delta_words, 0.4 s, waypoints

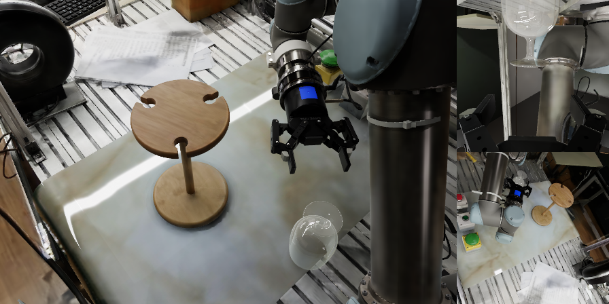R 160 538 370, 6 2 -100, 100 2 7, 87. Camera 709, 1 80 60, 100 -1 0

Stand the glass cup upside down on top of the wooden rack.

R left 1 down 46 near 34 tipnear 1 tipright 1 close 1
